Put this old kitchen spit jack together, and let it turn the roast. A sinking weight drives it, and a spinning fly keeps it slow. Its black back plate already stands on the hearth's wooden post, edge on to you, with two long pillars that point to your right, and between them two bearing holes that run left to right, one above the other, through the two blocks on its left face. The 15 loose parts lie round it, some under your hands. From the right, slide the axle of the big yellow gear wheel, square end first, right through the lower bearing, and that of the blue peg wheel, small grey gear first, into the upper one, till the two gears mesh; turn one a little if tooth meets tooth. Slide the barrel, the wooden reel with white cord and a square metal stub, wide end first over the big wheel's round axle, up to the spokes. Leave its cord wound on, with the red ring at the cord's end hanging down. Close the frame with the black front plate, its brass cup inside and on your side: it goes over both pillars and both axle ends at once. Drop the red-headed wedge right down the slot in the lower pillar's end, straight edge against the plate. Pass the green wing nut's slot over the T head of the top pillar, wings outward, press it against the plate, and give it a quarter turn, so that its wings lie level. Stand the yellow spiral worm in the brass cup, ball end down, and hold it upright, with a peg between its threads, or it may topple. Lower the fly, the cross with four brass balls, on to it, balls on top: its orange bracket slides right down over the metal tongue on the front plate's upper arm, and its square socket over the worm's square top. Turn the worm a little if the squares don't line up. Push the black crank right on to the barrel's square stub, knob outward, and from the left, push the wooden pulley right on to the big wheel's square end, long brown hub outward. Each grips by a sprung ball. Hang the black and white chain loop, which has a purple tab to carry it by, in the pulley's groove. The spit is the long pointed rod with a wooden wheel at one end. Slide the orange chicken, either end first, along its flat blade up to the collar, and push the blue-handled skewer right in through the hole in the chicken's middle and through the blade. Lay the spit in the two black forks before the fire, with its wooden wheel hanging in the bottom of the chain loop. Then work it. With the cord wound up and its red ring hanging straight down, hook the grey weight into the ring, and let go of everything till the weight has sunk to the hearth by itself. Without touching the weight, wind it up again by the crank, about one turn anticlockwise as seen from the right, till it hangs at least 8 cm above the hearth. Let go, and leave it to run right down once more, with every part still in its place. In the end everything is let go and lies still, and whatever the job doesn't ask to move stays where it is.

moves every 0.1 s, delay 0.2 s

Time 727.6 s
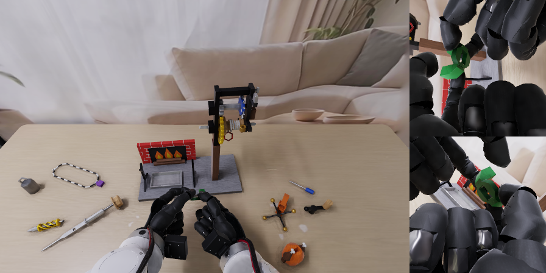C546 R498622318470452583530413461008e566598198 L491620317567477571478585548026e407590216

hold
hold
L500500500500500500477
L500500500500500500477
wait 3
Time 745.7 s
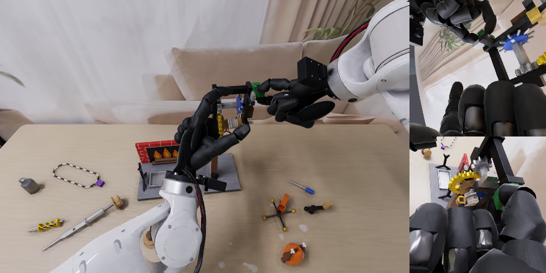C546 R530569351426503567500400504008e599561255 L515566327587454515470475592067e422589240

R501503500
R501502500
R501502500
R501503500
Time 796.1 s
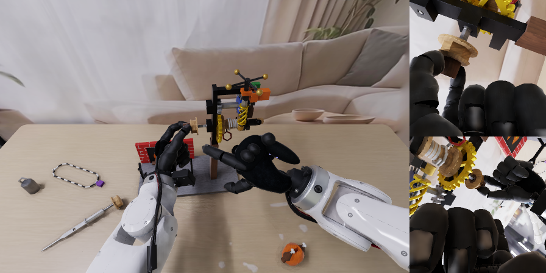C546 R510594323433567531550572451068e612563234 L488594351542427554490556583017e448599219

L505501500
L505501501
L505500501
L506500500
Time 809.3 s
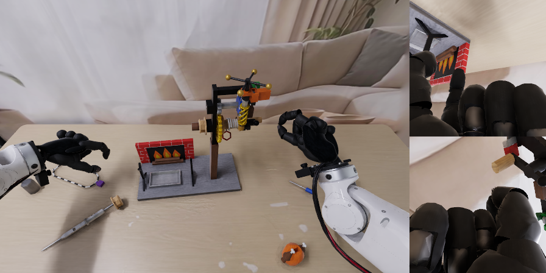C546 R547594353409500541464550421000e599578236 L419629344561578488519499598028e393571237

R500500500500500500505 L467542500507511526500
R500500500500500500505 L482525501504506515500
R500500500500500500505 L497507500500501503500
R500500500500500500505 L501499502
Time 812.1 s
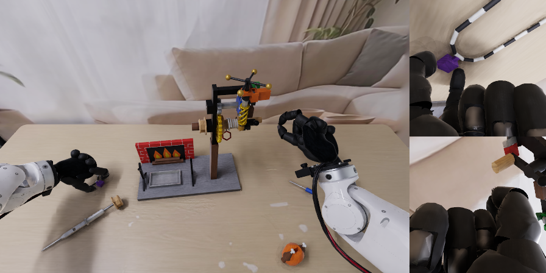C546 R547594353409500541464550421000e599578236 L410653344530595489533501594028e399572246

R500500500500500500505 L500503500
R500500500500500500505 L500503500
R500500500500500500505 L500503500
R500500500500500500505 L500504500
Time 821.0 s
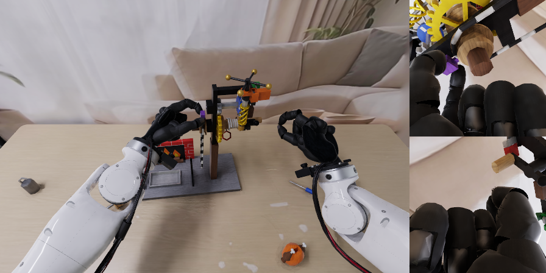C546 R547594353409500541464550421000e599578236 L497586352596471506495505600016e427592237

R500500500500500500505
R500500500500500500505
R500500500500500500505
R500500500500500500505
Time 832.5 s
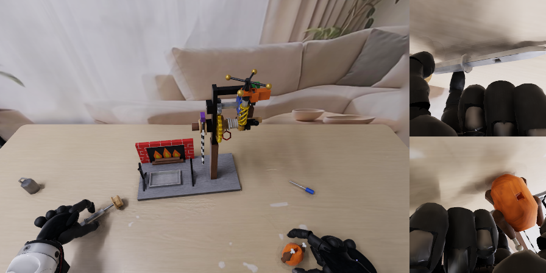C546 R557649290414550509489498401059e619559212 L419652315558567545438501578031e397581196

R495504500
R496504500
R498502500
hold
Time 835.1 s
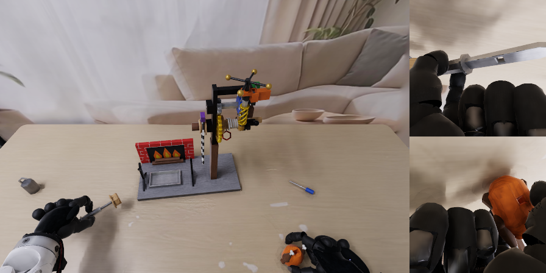C546 R555650290414550509489498401040e618561212 L424642314549577540443493582011e392577199

L548488495498515527494
L548487496498516527494
L549488496497516527494
L547487497498515527494e519517527
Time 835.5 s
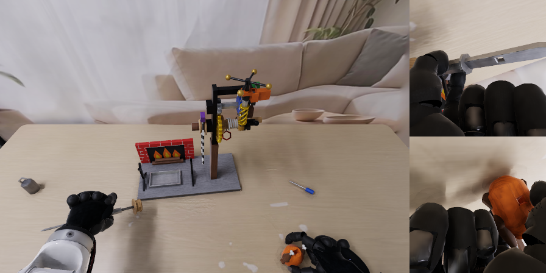C546 R555650290414550509489498401040e618561212 L442637312520594529469478593011e391576210

L549487496498515527494e527522523
L547489494497515527494
L547489496498515527494
L547489496498515527494
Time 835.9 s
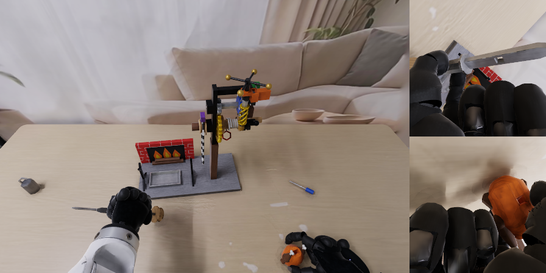C546 R555650290414550509489498401040e618561212 L459633310483596524501476597011e399582222

L546490496497515527494
L546489496498515528494
L545492496499515528494
L545496496498515528494e545511516
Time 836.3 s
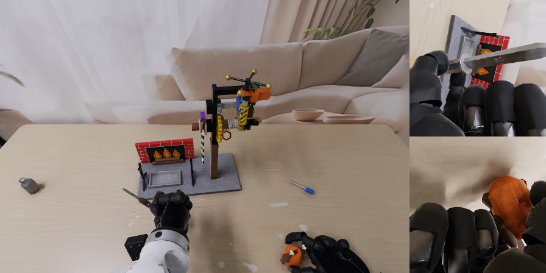C546 R555650290414550509489498401040e618561212 L477629308451583527530487594011e413589232

L528510498499509518494e532509503
L513524499499503506494
L502520499499501503494
L501506499
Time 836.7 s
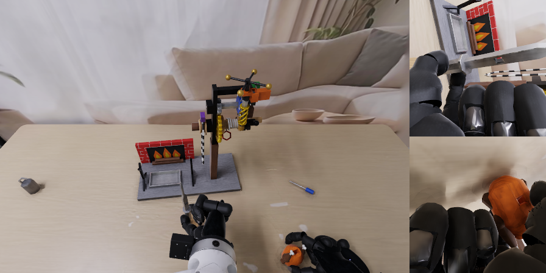C546 R555650290414550509489498401040e618561212 L489632307435568534545498589011e426592237

hold
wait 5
R500501499 L501503500
R500501499 L500506500
R500501499 L500506499
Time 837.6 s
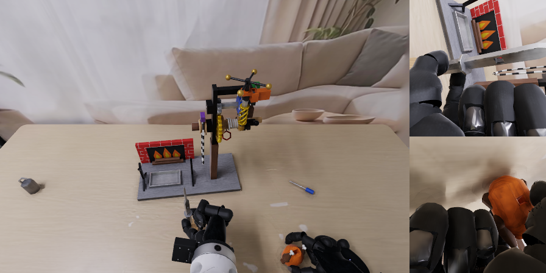C546 R555650290414550509489498401040e618561212 L490634307435567534545499589011e427592236

R500501499 L499504500
R500501499 L500503500
R500501499 L500503500
L500504500e502503493
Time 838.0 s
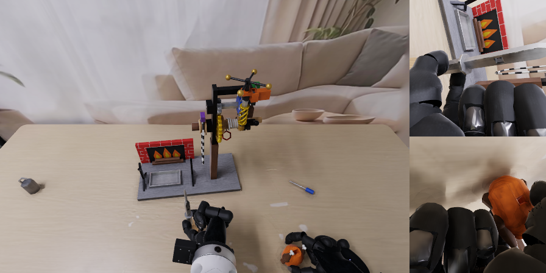C546 R555650290414550509489498401040e618561212 L490636307434567534545499589011e427593236

R500501499 L500504500e502503493
R500501499 L499504499
R500501499 L499503500
R500501499 L499503500
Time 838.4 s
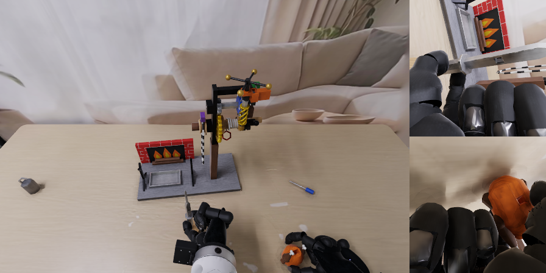C546 R555650290414550509489498401040e618561212 L490637307435567534546499589011e427593235

R500501499 L499503500
R500501499 L499502500
R500501499
R500501499 L500500500
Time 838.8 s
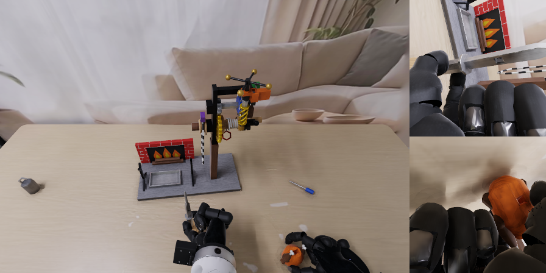C546 R555650290414550509489498401040e618561212 L490637307434567534546499589011e428593234

R500501499
R500501499
R500501499
R500501499 L500500500500500500519
R500501499 L500500500500500500519
R500501499 L500500500500500500509
R500501499
R500501499
R500501499
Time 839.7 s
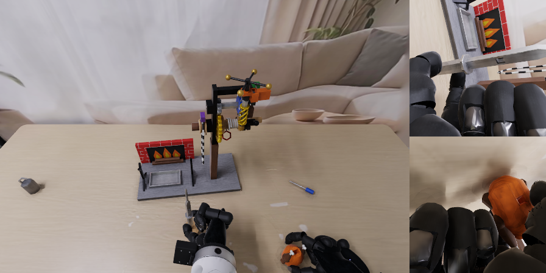C546 R555650290414550509489498401040e618560212 L490637307434567535546499589021e428593234

R500501499
R500501499
R500501499
R500501499
R500501499
R500501499
R500501499
R500501499
R500487499 L510494494500500500540
R500472499 L521488489500500500540
R492456503501499500490 L526485483497501497524
R484450506501497501490 L524484479495501494510
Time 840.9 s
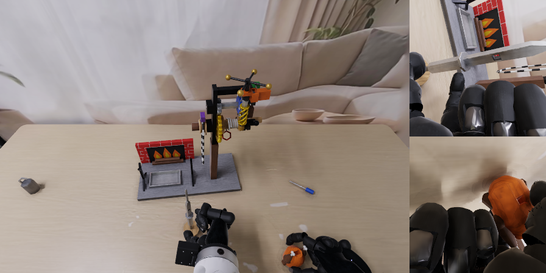C546 R555646289414551508488496401040e620556212 L494635305434567534545499589058e429594234

R475445508501495502490 L508488476487501486500e492505480
R470442511501494502490 L495492474480501479500e473503473
R467440512502493502490 L484493475479500476500
R467440512502493502490 L485492476480500476500
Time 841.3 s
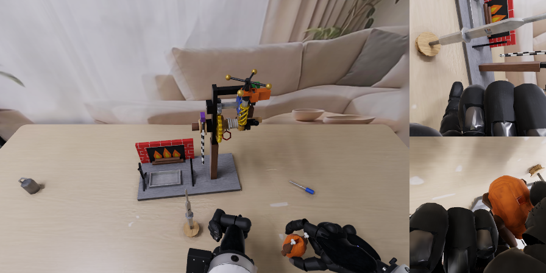C546 R547627291414550502494495400040e624543213 L499631295449583521548507587067e428595229

R468440512501493502490 L483491477480500477500
R467440512501493502490 L483491478480500478500
R465442513502493502490 L482492479480500478500
R462444513502493502490 L482493479480500478500
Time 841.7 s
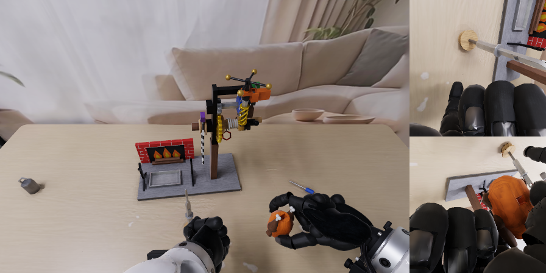C546 R535605295413549493504493400040e625537215 L494629284482598491554517582067e413592219

R455451516502491502490 L480492483481499478500
R449458517502489502490 L480491485482498477500
R445473520501489503490 L480489489483495477500
R444487522501489503490 L479489491483494477500
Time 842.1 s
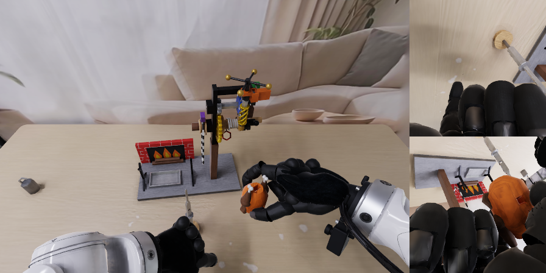C546 R517588299414548481517491402040e621546221 L489625274517591462562520576067e399584210

R442497521500489503490e457557544 L480486495484493477500
R442501521500489503490e452545545 L480486498485491477500
R465499513500494503490 L481482503487488476500
R490498506 L482481505487486476500
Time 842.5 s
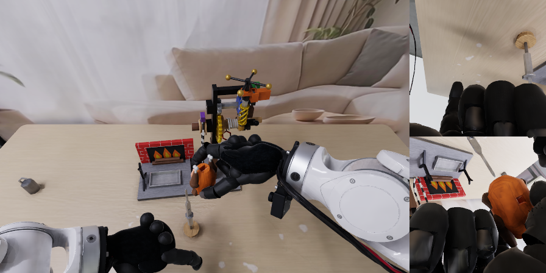C546 R493587307418545466534492406040e610567234 L484617271552567446562514577067e391576202

R501498503 L483478509488485477500
R500497502 L484476512489484477500
R500497502 L485473515490482477500
R500498502 L486472516490481477500
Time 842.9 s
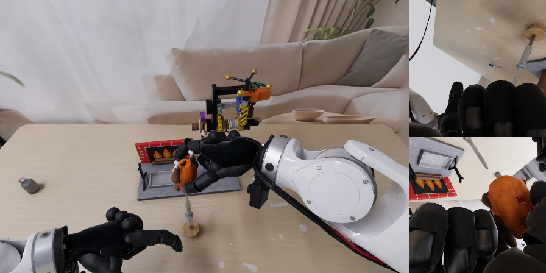C546 R491587308418544465535492407040e604571239 L478606275582532452548508587067e390573193

L487472516490481478500
L488472516490481478500
L489469515491481477500
L490469515491481477500
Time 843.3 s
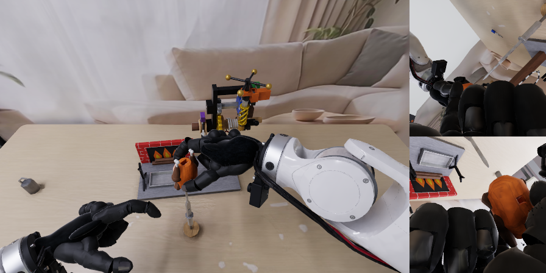C546 R491586308417544465535492407040e604571239 L473593282597495476525509597067e393573184

L490469515491482477500e517504480
L490468515491482476500e519505481
L496481508495490486500
L501495500499498496500
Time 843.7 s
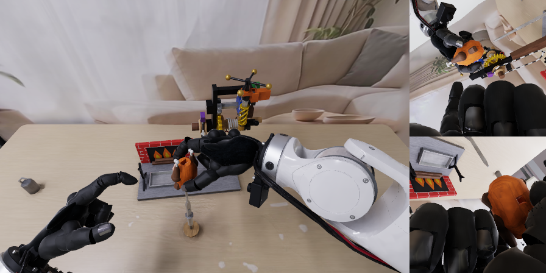C546 R491586308417544465535492407040e604571239 L467579290592461506501517599067e400575177

hold
hold
R500503500503500498490
R499506500505500497490
R497508497505500497490
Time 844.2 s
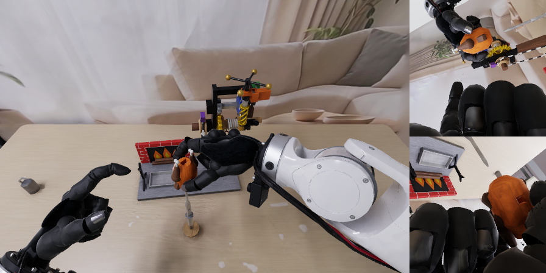C546 R491587309418546467534494406040e604571239 L468578290590457508500518598067e402575175

R497508496505501497490
R497509496504501497490
R497507496503500498490
R498504497
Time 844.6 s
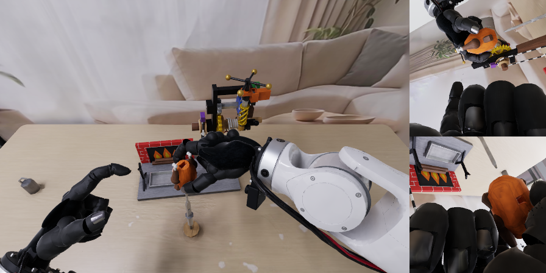C546 R490589309419552472533500406040e604571239 L468578290590457508500518598067e402575175

R499502497
R499502498
R499502498
R499501498
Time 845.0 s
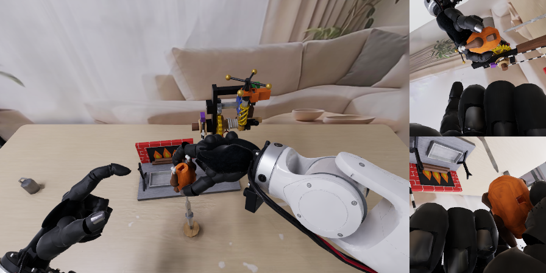C546 R490590309420553472533501406040e604571239 L468578290590457508500518598067e402575175

hold
hold
hold
hold
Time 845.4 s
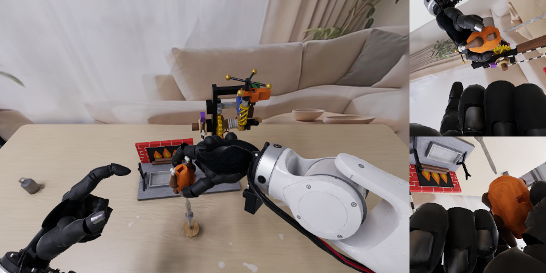C546 R490590308420553472533501406040e604571238 L468578290590457508500518598067e402575175

R500503500500499499490
R500506499
R500505500501499499490
R501504501
R501504501
R501505501
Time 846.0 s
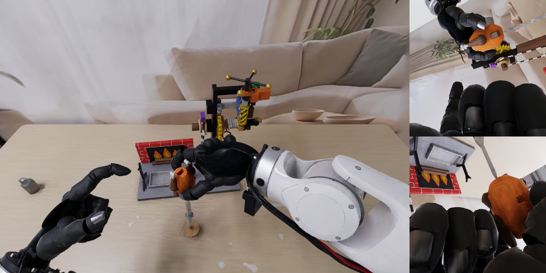C546 R489592308421554472535502406040e604572238 L468578290590457508500518598067e402575175

R500506500
R500507500
R500508500
R501507501
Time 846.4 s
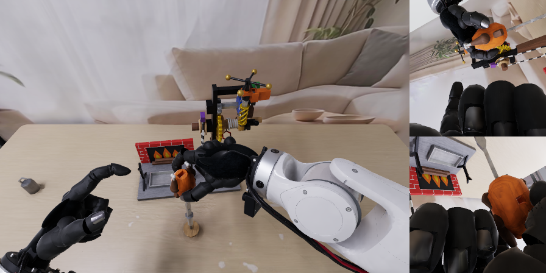C546 R489594308421554472535502406040e604572238 L468578290590457508500518598067e402575175

R501507501
R501508501
R500507500
R500507500
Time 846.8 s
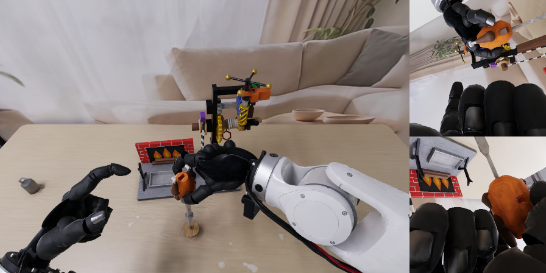C546 R490597308421554472535502406040e604573238 L468578290590457508500518598067e402575175

R500507500
R501508500
R501507501
R501508501
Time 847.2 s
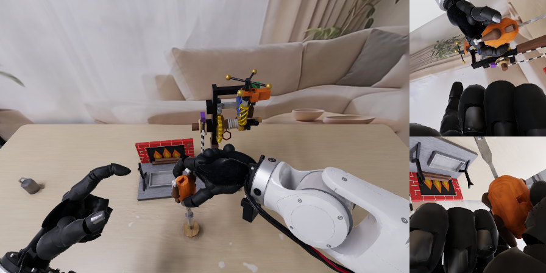C546 R489599308421554472535502406040e603573237 L468578290590457508500518598067e402575175

R500507501
R500507500
R500507500
R501507500
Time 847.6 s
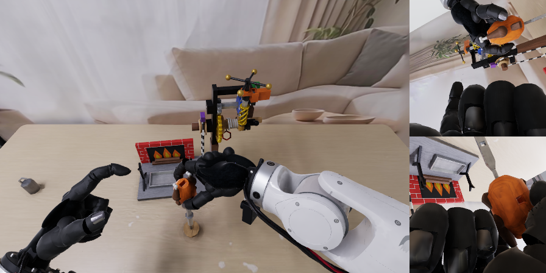C546 R489602308421554472535502406040e603574237 L468578290590457508500518598067e402575175

R501507500
R501508501
R500508500
R500507500
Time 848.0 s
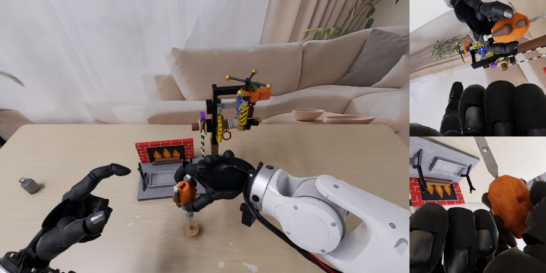C546 R490604308421554472535502406040e603574236 L468578290590457508500518598067e402575175

R500507500
R501507501
R501507501
R501507500
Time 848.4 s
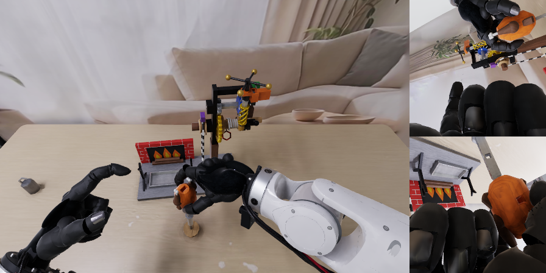C546 R489607308421554472535502406040e602575236 L468578290590457508500518598067e402575175

R500508500
R500509500
R500500500
R500500500500500500490
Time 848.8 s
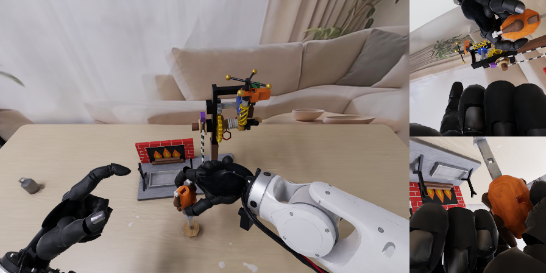C546 R489608308420553472535503406040e602576236 L468578290590457508500518598067e402575175

hold
hold
hold
hold
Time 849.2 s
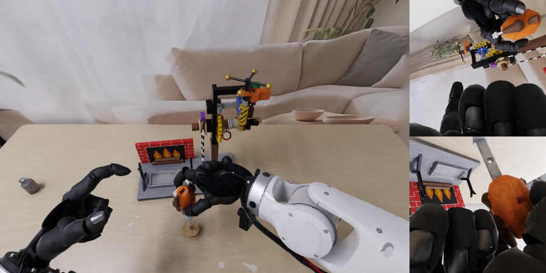C546 R489608308420554472535503406040e602576236 L468578290590457508500518598067e402575175

R501498500
R500496500
R500496500
R500496501
R501497502
R501497502
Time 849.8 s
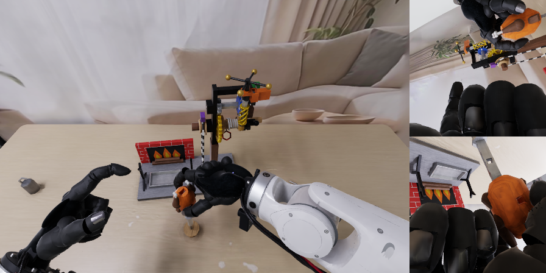C546 R489608307421554471535502406040e602576236 L468578290590457508500518598067e402575175

R501497502
R500498501
hold
hold
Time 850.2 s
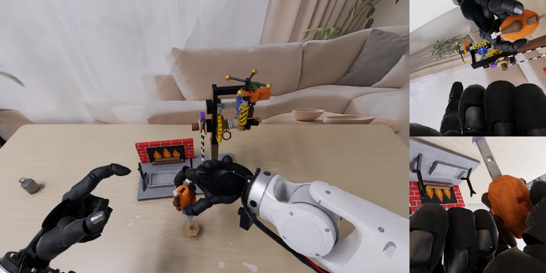C546 R489607308420554472535502406040e602575236 L468578290590457508500518598067e402575175

hold
R501502500499500501490
R501504501497499502490
R502508501497499501490
R502509501498499501490
R500508500
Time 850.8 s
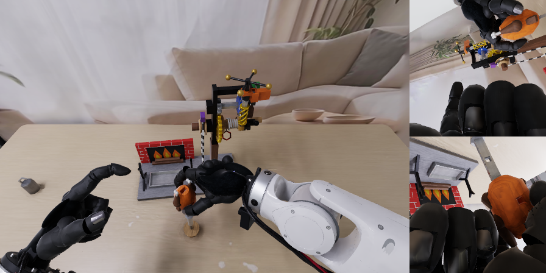C546 R489608308420552470536501407040e602576236 L468578290590457508500518598067e402575175

R500510500
R500509499
R500509498
R500509499
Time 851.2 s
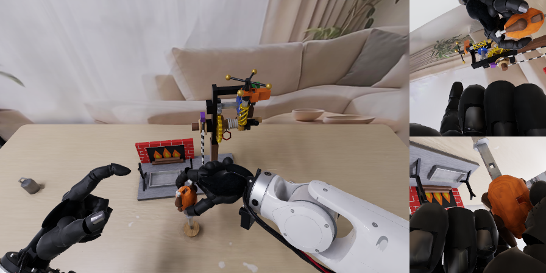C546 R490611308419550469536500407040e601576236 L468578290590457508500518598067e402575175

R499509498
R500511498
R500500500500500500490
R500500500
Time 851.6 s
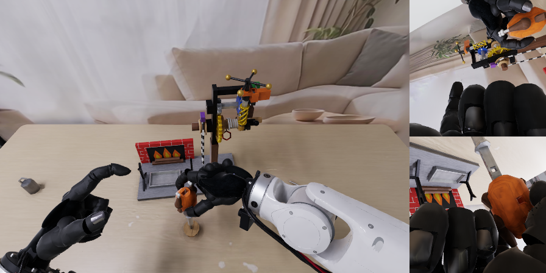C546 R489611308419549469537502407040e601577236 L468578290590457508500518598067e402575175

hold
hold
hold
R500499500
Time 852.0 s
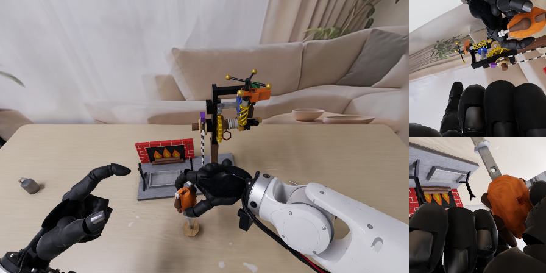C546 R489611308419550469537501407040e600577236 L468578290590457508500518598067e402575175

R500497500
R500497500
R500497500
hold
hold
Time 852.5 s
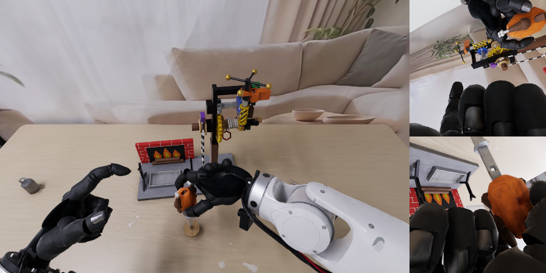C546 R489611308419550469537501407040e601577236 L468578290590457508500518598067e402575175

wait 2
R500502500
R500506500
R500507500
R500509499
R500500500
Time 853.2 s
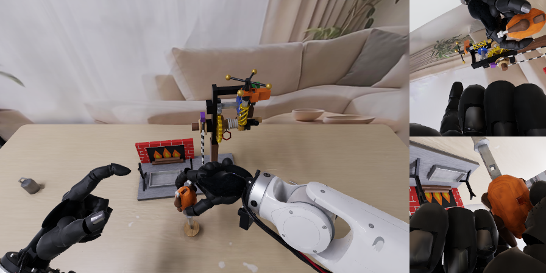C546 R489611309419550469536502407040e601577236 L468578290590457508500518598067e402575175

R500500500500500500490
hold
hold
R500502500
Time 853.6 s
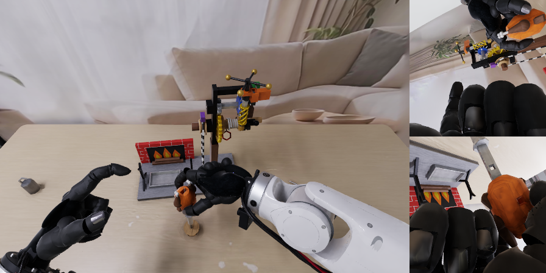C546 R489610309419549469536502407040e600577236 L468578290590457508500518598067e402575175

R500502500
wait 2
R500502498495495502490
R501503497491491504490
R502503503495495503490
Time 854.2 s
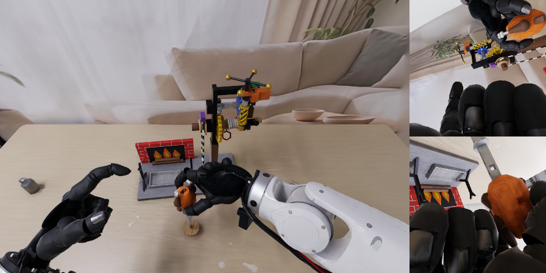C546 R488611308419547465540499408040e600577237 L468578290590457508500518598067e402575175

R502505504
R500505501
R499506500
R499508499
